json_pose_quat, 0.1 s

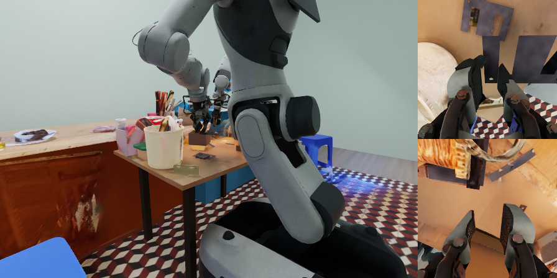R 323 -147 140, 15 11 -98, 58 -82 -1, 30. L 186 97 161, 15 -28 -95, -90 -44 -1, 13. Camera -515 811 352, 66 -71 -23, -74 -68 0
{"right": {"position": [0.323, -0.147, 0.140], "rotation": [0.030, -0.949, -0.300, -0.086], "gripper": 0.030}, "left": {"position": [0.186, 0.097, 0.161], "rotation": [0.080, 0.837, -0.523, 0.140], "gripper": 0.013}}

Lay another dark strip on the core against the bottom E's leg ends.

{"right": {"position": [0.332, -0.179, 0.138], "rotation": [0.023, -0.928, -0.366, -0.060], "gripper": 0.031}, "left": {"gripper": 0.000}}
